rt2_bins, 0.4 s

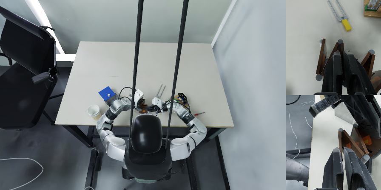R 282 -7 100, 9 90 -42, 99 -11 -2, 4. L 339 24 105, 52 -55 -65, -72 -69 1, 4. Camera -163 33 1019, 51 -1 -86, 1 -100 2

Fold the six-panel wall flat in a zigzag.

0 139 132 129 130 130 121 255 127 128 128 128 128 129 255
